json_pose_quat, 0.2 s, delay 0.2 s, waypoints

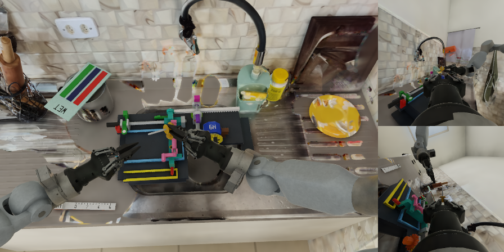R 522 -20 221, 49 86 10, 30 -28 91, 10. L 470 71 220, 49 -87 3, -87 -48 10, 13. Camera 126 -62 952, 48 -2 -88, -4 -100 0
{"right": {"position": [0.522, -0.020, 0.221], "rotation": [0.043, 0.299, 0.601, 0.740], "gripper": 0.010}, "left": {"position": [0.470, 0.071, 0.220], "rotation": [0.394, 0.618, -0.322, 0.599], "gripper": 0.013}}

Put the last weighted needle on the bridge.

{"right": {"position": [0.519, -0.016, 0.229], "rotation": [0.134, 0.158, 0.688, 0.696], "gripper": 0.000}, "left": {"position": [0.440, 0.175, 0.175], "rotation": [0.336, 0.661, -0.463, 0.486]}}
